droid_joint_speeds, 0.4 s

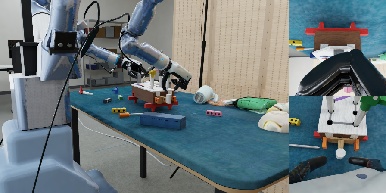R joints 43 -80 16 -111 -26 68 -34, 410 -168 109, 7 62 -78, 100 -7 3, 38, tips -7 93 120, -23 122 145, -25 79 89, -39 79 74, -58 82 68. L joints -45 -75 -12 -84 64 38 -18, 461 166 123, -8 -82 -57, 100 -9 0, 18, tips 2 99 116, 24 115 143, 24 77 86, 39 75 74, 56 75 66. Camera -234 -966 266, 54 82 -18, 84 -55 0

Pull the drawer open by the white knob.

[0.05, -0.32, 0.00, 0.30, 0.03, 0.06, 0.01, 0.56, 0.000, 0.000, 0.000, 0.000, 0.000, 0.000, 0.000, 0.000, 0.000, 0.000, 0.000, 0.000, 0.000, 0.000, 0.000, 0.00, 0.00, 0.00, 0.00, 0.00, 0.00, 0.00, 1.00, 0.000, 0.000, 0.000, 0.000, 0.000, 0.000, 0.000, 0.000, 0.000, 0.000, 0.000, 0.000, 0.000, 0.000, 0.000]
